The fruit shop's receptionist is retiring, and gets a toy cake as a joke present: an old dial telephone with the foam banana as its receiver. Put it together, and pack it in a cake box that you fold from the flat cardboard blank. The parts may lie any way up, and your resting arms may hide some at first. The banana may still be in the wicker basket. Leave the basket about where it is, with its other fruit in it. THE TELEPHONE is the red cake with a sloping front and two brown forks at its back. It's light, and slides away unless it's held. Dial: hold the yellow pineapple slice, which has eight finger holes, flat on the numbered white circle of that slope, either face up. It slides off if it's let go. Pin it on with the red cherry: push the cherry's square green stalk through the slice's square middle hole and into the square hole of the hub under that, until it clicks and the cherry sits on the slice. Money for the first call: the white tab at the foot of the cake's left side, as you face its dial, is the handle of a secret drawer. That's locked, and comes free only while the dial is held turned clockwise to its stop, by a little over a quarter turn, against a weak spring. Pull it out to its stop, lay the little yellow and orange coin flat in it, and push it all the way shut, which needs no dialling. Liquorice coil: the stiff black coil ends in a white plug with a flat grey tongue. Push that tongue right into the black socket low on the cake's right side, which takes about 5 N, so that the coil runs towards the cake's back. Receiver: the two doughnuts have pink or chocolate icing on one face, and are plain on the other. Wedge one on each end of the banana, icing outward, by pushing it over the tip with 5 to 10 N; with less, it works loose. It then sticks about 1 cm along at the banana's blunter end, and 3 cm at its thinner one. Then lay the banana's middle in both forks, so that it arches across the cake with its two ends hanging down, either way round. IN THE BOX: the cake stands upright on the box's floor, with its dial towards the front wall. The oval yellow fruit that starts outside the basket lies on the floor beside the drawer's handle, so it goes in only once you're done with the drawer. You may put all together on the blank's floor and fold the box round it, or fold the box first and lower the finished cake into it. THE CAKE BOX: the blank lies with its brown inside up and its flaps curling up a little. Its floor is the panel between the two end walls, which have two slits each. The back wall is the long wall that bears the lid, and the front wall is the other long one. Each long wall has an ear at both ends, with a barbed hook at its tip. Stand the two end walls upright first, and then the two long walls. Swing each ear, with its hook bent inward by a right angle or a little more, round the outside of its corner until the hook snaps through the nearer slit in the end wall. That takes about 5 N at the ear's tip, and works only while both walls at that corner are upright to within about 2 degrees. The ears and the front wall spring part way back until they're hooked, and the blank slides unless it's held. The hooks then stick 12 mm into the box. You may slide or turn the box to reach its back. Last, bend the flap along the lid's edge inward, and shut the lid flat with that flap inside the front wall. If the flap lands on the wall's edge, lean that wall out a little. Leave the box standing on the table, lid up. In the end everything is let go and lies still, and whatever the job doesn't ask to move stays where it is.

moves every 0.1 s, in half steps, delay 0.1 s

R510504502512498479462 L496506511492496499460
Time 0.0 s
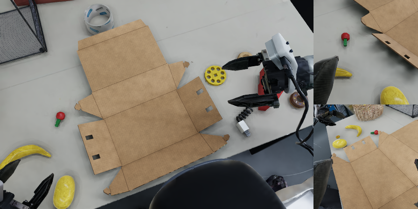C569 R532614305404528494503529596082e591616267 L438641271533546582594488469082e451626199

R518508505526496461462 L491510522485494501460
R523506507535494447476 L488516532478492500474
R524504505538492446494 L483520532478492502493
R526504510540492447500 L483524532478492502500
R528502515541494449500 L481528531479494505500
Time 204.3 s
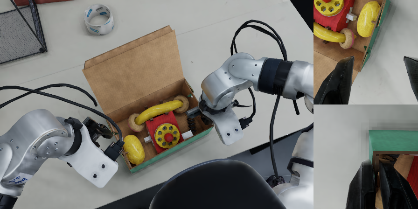C569 R532657298503600498410501456005e567590289 L472630281530593521439536429049e442588232

L461424562511466433500
L467436569513466434500
L468440573513464434500
L471454577512460436500
L472462579511456438500
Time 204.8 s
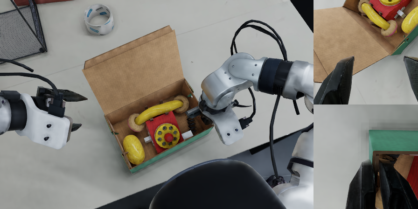C569 R532657298503600498410501456005e567590289 L465618295561570538482559421049e443592236

L480478580507452443500
L485488582502448445500
L496498567496454454500
L503504553494460461500
L507506526493478478500
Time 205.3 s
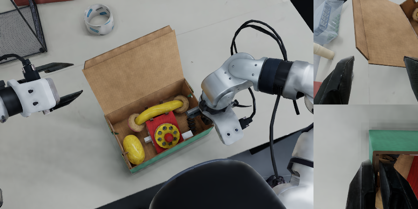C569 R532657298503600498410501456005e567590289 L463616312565543562533558425049e443597241

L502504511495490490500
hold
hold
hold
L517502513
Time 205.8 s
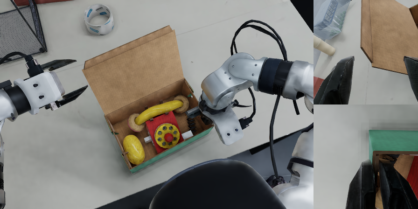C569 R532657298503600498410501456005e567590289 L464617314564541565541554426049e443598240

L535506526503498497500
L543508527
L545508524
L532508506
L521510489
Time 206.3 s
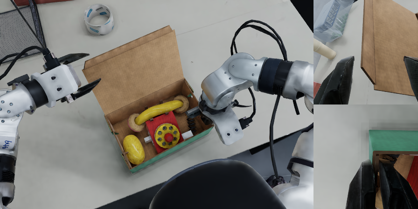C569 R532657298503600498410501456005e567590289 L471619318564539567543553427049e444598242

L518512477
L517516472
L519528473
L518536475
L514540482
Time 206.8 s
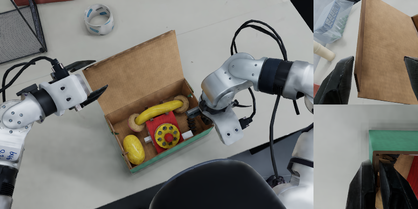C569 R532657298503600498410502456005e567590289 L473620315563537569545555430050e442598238

L510544485497504503500
L506534490497504503500
L505524491495504502500
L499504497495504502500
L496488500495504502500
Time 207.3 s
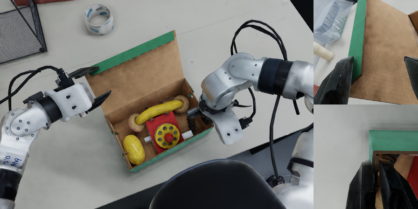C569 R532657298503600498410502456005e567590289 L474623314563536569545556430050e442599237

L481490493495504502500
L472490489
L468492488
L472492489
L478492491
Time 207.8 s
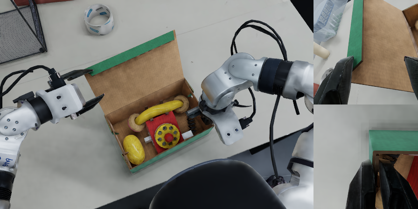C569 R532657298503600498410502456005e567590289 L471623311564540566542554427050e442598237

L481494495494492489500
L481494499486486482500
L489496500487488484500
L497498503485488479500
L495498507480484475500
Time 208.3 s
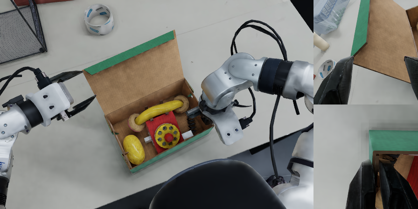C569 R532657298503600498410502456005e567590289 L467623311562539567551545427050e441598235

L492498510475480469500
L492500510474478468500
L495494507485486479500
L499494502494494489500
L500492500
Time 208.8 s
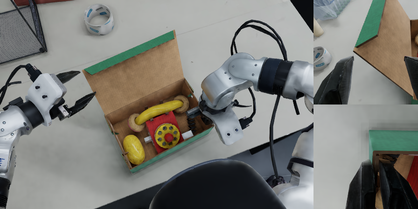C569 R532657298503600498410502456005e567590289 L466624312561539569566522429050e441598235

L500492500
L500494500
L500494500
L500494500
L500496500
hold
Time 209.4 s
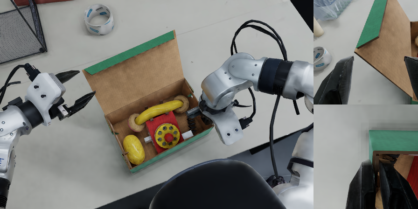C569 R532657298503600498410502456005e567590289 L466623312561538569567522429050e441598234

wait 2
L498500506491492490500
L495502509482484480500
L497504514478480474500
L501504515478480474500
L517504524486486482500
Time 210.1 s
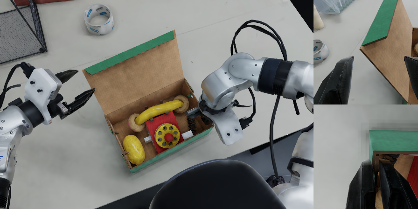C569 R532657298503600498410502456005e567590289 L465623313559538571575508434050e441598235

L535506531491494490500
L543500517
L541492499498502499500
L538480468497512501500
L539474444497522501500
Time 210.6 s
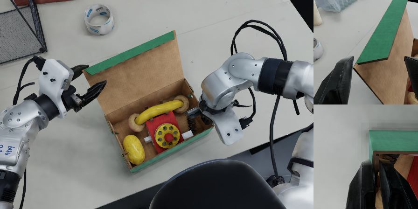C569 R532657298503600498410502456005e567590289 L471623316558539572578500438050e442597236

L544476429497526501500
L547480424499524502500
L547490428499522502500
L544498436497518501500
L539502449498516499500
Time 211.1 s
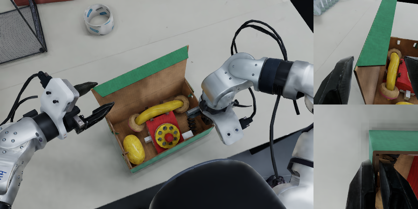C569 R532657298503600498410502456005e567590289 L478619301566540564569500428050e441593226

L528504466498512499500
L523506473498510499500
L520508476498508499500
L519510473498508499500
L516512476498506499500
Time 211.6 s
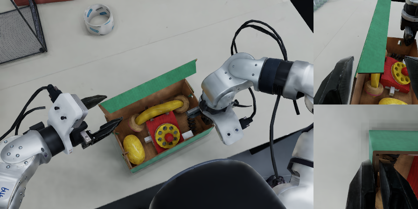C569 R532657298503600498410502456005e567590289 L482618294569540560565500424050e441592222

L514512480497506501500
L514512482497506501500
L512514481497506501500
L512516479497506501500
L510514485497506501500
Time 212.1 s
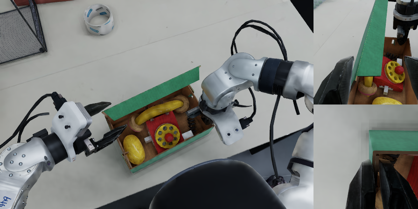C569 R532657298503600498410502456005e567590289 L484618291571540558563501423050e441591219

L506514490
L502514494
L502514494
L501516496
L501514496
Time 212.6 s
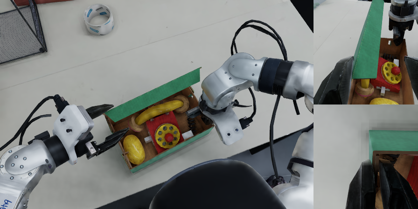C569 R532657298503600498410502456005e567590289 L485618290572539557562501421050e441591219

L501514498
L499514497
L499512497
L499512497
L499510497
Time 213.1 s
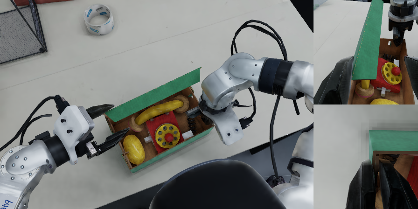C569 R532657298503600498410502456005e567590289 L486618290572539557561502421050e441591219

L501508498
L499508497
L499508497
L501508498
L499510497
L499508497
L499508497
L499508497
L499508497
R499500502500500500522 L490508509496498500473
R499500502500500500522 L482506519496498500473
R498484499499500502515 L478502524498498499485
R499466497 L479500522
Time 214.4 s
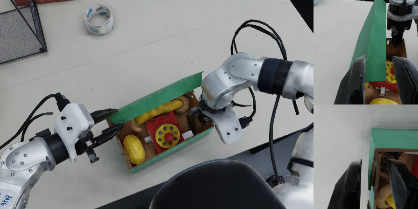C569 R532657299504600499410503456024e567589289 L485619290574539555560500420024e441592220

R500452496 L481500516499494502500
R501452492 L486502509499494502500
R505462491 L495514490
R510472491 L513510471506502500500
R535482503 L522518459506504502500
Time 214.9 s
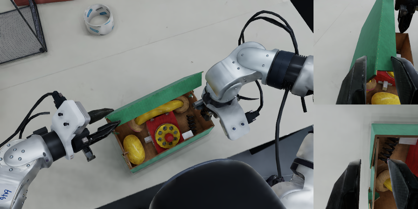C569 R533648299504600500410503456025e569586287 L483622291572542555562498421023e441592221

R560484512 L527524457506506502500
R551490513 L522514472506504500500
R553494514 L521518474504506500500
R561494515 L522526472504506500500
R549494512 L515518478
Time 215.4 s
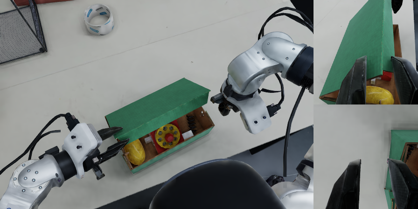C569 R544645302504600499410503457025e574585284 L487629283573543554560498420023e441593217

R522496504 L514524480
L515532478504504501500
L516546476
L512550479504504501500
L509548487504504501500
